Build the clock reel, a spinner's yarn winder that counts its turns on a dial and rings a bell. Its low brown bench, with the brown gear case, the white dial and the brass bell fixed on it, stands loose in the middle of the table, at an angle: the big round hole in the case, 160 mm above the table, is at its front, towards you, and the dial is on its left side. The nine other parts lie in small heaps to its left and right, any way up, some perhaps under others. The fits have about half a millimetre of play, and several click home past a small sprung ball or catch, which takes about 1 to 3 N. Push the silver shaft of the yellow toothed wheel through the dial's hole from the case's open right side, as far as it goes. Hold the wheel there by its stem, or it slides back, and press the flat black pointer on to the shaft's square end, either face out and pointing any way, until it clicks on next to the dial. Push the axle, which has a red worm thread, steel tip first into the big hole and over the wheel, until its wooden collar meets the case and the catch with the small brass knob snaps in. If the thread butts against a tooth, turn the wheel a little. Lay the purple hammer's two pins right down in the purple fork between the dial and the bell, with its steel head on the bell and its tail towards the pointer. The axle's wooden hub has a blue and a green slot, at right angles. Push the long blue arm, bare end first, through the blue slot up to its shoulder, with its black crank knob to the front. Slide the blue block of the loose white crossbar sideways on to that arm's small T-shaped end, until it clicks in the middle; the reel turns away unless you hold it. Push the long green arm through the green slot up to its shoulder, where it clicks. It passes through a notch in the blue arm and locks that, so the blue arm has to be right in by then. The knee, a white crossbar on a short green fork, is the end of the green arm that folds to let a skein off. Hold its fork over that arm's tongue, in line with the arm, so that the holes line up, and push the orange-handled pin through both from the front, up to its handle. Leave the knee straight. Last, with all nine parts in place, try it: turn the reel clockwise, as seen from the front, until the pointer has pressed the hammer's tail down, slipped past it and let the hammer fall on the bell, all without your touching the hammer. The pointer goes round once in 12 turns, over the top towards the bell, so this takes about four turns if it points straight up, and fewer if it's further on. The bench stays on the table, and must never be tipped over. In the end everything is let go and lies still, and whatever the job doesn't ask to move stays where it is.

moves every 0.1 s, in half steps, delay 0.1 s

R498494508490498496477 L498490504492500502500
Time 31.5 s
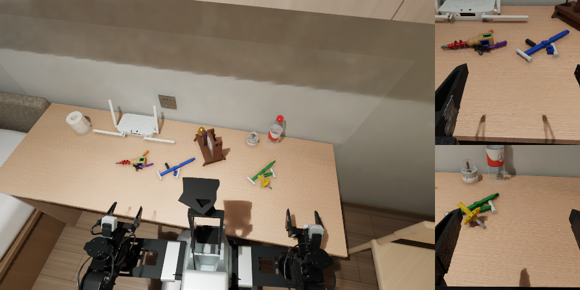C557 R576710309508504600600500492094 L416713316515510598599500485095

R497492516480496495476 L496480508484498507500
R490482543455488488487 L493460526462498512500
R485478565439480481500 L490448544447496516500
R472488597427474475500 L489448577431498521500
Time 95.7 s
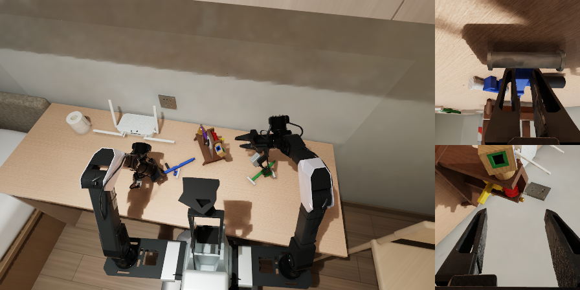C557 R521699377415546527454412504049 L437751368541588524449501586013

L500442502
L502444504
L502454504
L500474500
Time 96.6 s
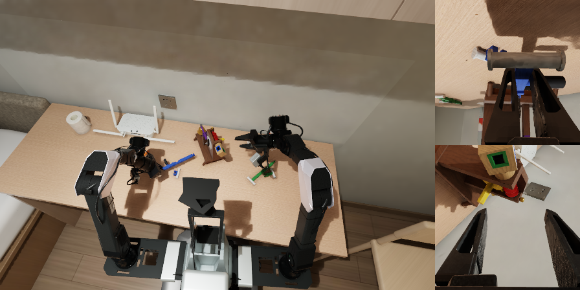C557 R521699377415546527454412504049 L437741368542588524449501586013

hold
hold
hold
hold
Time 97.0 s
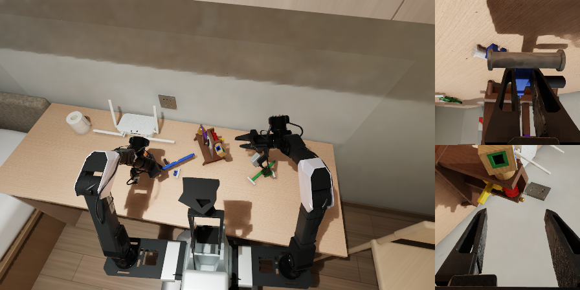C557 R521699377415546527454412504049 L437741368542588525449500586013

hold
R488500493494496500520 L506494506508510500490
R475500487490494498520 L513486513516518499490
R457498476482490497511 L529466525536536498490
R442498465476484495500 L542450536554552498490
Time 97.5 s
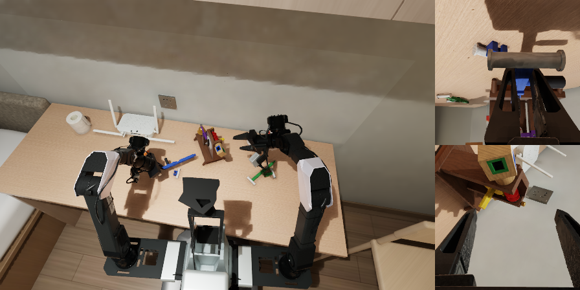C557 R519699375415548523453412508068 L438739369544586527457493590013

R448498466480486495500 L550436538566560501490
R461498476486490495500 L552428536570564503490
R479498487492494498500 L553422530574564505490
R490500496 L551418528576558507490
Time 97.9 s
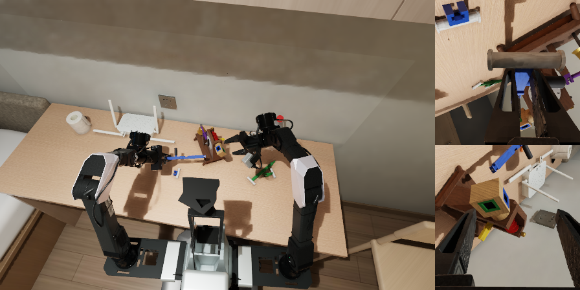C557 R510698370416553510449415515069 L449725377560568542504445583013

R496502498 L551414520578556508490
L551410512581554510490
L548408506585550512490
L546406502587548512490
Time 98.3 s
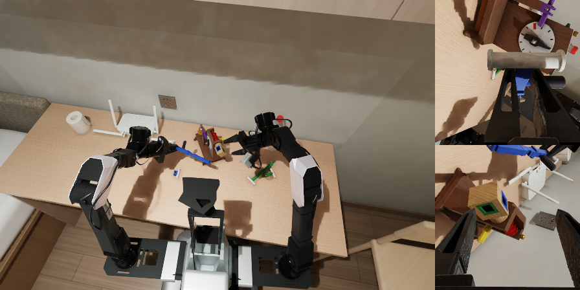C557 R510699370416553510449415515069 L458709380574547549535412532013

L544404492587544512490
L541406486587542512490
L539404480589538512490
L535406476591534510490
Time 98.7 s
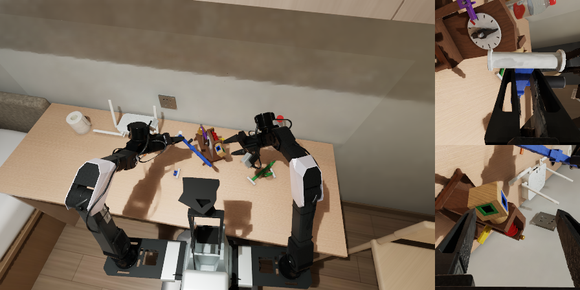C557 R510699370416553510449415515069 L466691378585525546544418464013

L537412470593532512490
L537418468593528514490
L539432468589524512490
L541438470585520510490
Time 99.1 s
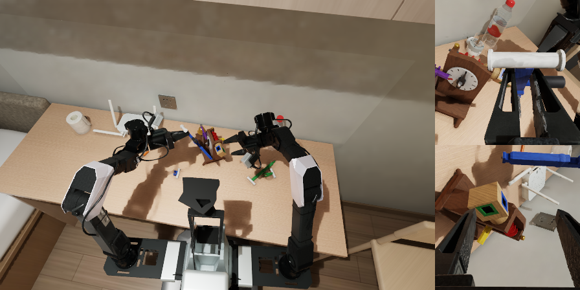C557 R510699369416553510449416515069 L473675373592505538537465414013

L535464478562514507490
L529484485542510504490
L520502493522504503490
L514512499506502502490
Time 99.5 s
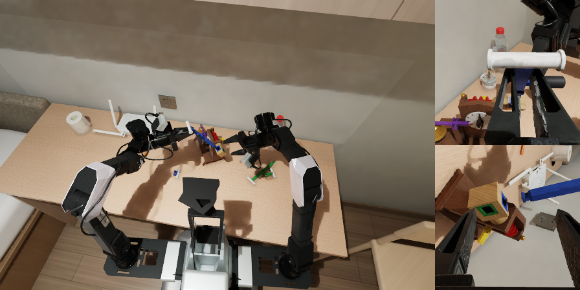C557 R510699369416553510449416515069 L478669370595497532532498405013

L508514502
L504510504
L502508504
L502506502
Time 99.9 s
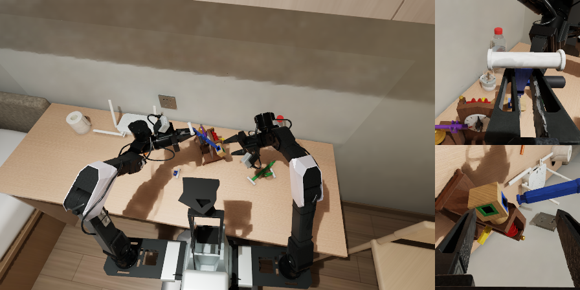C557 R510699369416553510449416515069 L479670370595497531531498405013

L502506502
L502506502
L502504502
hold
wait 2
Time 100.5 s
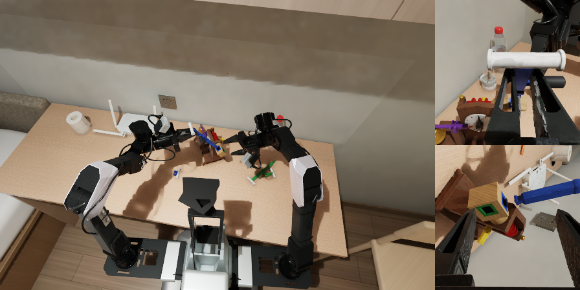C557 R510699369416553510449416515069 L479671370595497531531498405013

hold
L502506500
L506510500
L508514498502500502490
L508514498
L506508498
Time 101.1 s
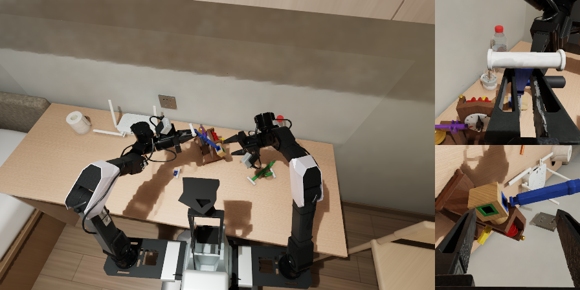C557 R510699369416553510449416515069 L481673370595497532532500405013

L502504498
hold
hold
hold
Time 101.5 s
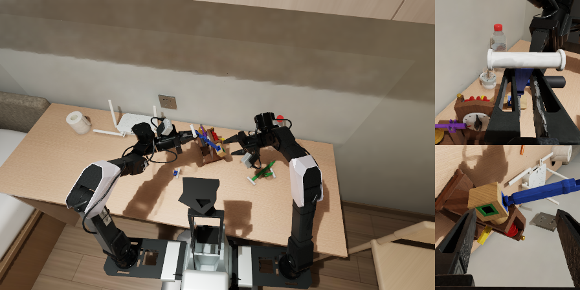C557 R510699369416553510449416515069 L481673370595498531531500405013

hold
L500498500
L502500500
L504504500
L506508502
L506512504
L508514504
L508516504
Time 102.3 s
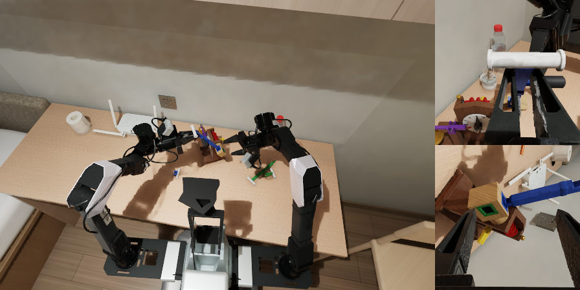C557 R510699369416553510449416515069 L482674370595497532532500405013

L508516504
L508516504
L508516504
L508518504
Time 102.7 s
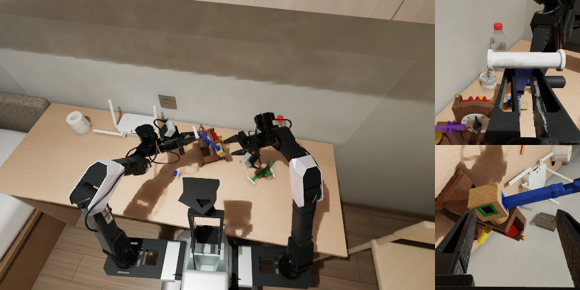C557 R510699369416553510449416515069 L483677370595497532532500405013

L508516504
L508516504
L508516504
L508516504
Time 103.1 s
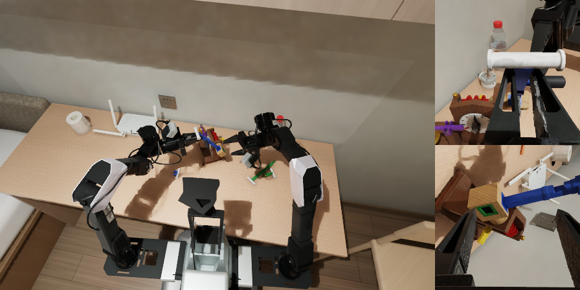C557 R510699369416553510449416515069 L484679371595497531531500405013

L508518504
L510518504
L508516504
L508516504
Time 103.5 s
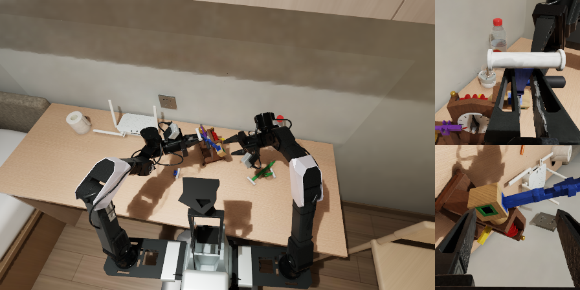C557 R510699369416553510449416515069 L486681371595497531531500405013

L508516504
L508516502
L508516504
L510516504
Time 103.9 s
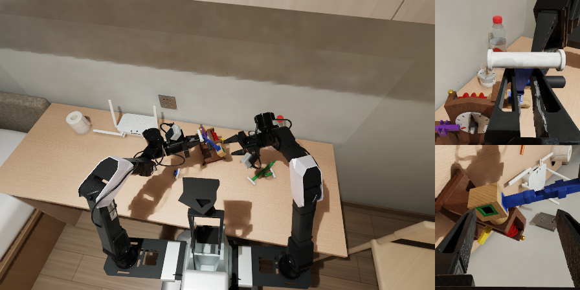C557 R510699369416553510449416515069 L487683372595497531531500405013

L508516504
L508518504
L508518504
L508516504
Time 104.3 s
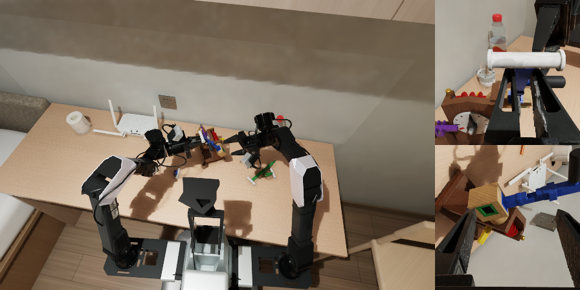C557 R510699369416553510449416515069 L488686372595497531531500405013

L508516504
L508516504
L508516504
L508518504
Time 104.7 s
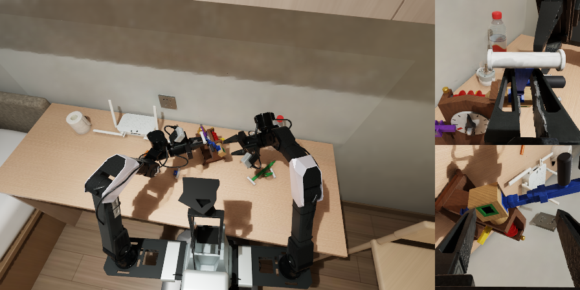C557 R510699369416553510449416515069 L489688372595497531531500405013

L508518504
L508516504
L508518504
L508518504
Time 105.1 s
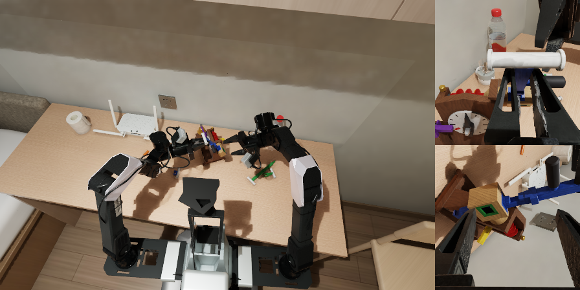C557 R510699369416553510449416515069 L491690373595497531531500405013

L508516504
L508516504
L508516504
L508516504
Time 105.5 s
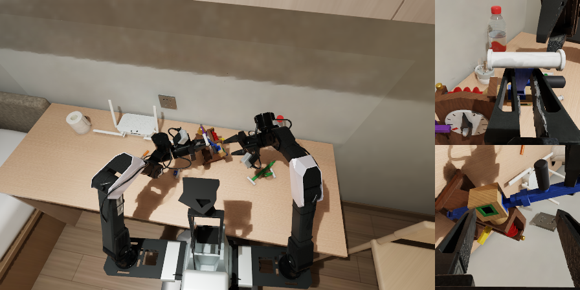C557 R510699369416553510449416515069 L492693373595497531531500405013

L508518504
L508518504
L508516504
L508516504
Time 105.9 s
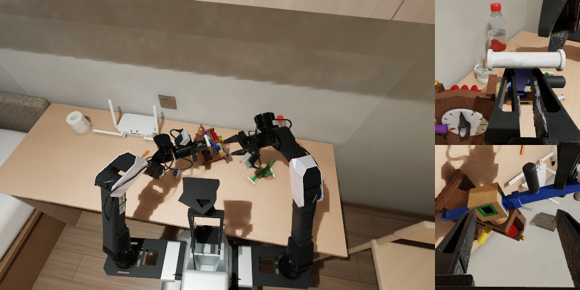C557 R510699369416553510449416515069 L493695374595497531531500405013

L508516504
L508516504
L506514504
L506512502
